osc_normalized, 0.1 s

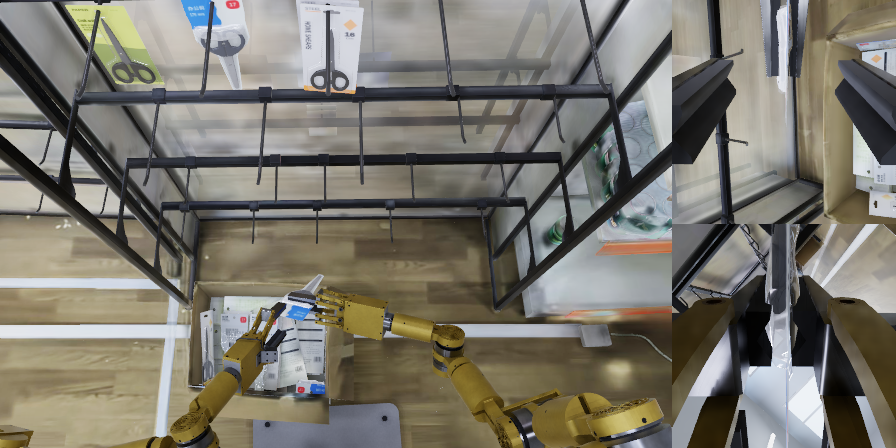R 391 49 520, 31 93 -21, -73 9 -67, 7. L 333 78 585, 61 -36 -71, -74 8 -67, 59. Camera 68 -50 1909, 35 -1 -94, -5 -100 -1

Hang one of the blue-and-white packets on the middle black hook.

[-0.001, 0.002, 0.000, 0.100, 0.316, -0.064, 1.00, 0.000, 0.001, -0.004, -0.200, 0.117, 0.233, -0.99]
